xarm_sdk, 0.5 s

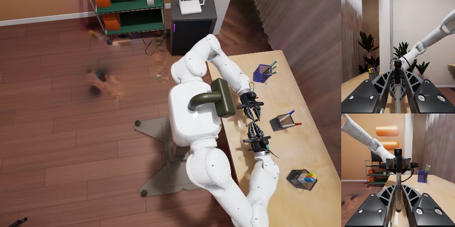R 367 -2 136, -1 100 1, 100 1 0, 10. L 368 10 192, 1 -98 18, -100 -2 -1, 26. Camera -130 -199 1060, 4 33 -94, 99 -13 0
right.set_servo_cartesian([367.4, -2.2, 135.9, 1.9, -89.3, -91.1])
right.set_gripper_position(101)
left.set_servo_cartesian([368.3, 10.3, 191.7, -3.0, -79.7, 93.9])
left.set_gripper_position(246)

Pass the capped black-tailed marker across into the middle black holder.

right.set_servo_cartesian([367.2, -2.0, 135.7, -1.2, -89.3, -88.0])
right.set_gripper_position(0)
left.set_servo_cartesian([368.0, 10.0, 170.3, -179.4, -81.1, -89.6])
left.set_gripper_position(257)
